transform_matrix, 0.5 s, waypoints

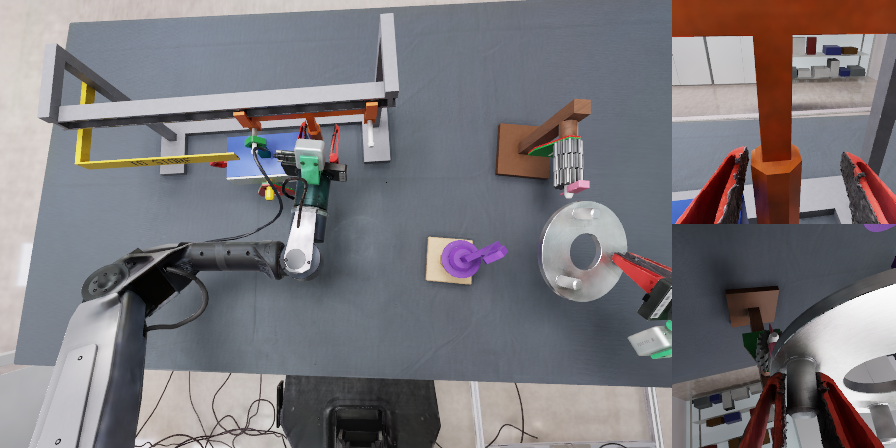R 314 -372 271, 59 20 -78, -2 97 24, 14. L 548 52 196, 99 -13 -6, -13 -99 -3, 50. Camera 304 -8 717, 15 7 -99, -2 -100 -7
right matrix: -0.804 -0.018 0.594 0.314 0.127 0.971 0.202 -0.372 -0.580 0.238 -0.779 0.271; gripper: 0.014
left matrix: 0.057 -0.132 0.990 0.548 -0.038 -0.991 -0.129 0.052 0.998 -0.030 -0.062 0.196; gripper: 0.050

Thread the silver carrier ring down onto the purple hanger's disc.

right matrix: -0.828 -0.102 0.551 0.328 0.038 0.971 0.236 -0.346 -0.559 0.216 -0.800 0.281; gripper: 0.000
left matrix: 0.057 -0.132 0.990 0.548 -0.038 -0.991 -0.130 0.052 0.998 -0.030 -0.062 0.196; gripper: 0.051
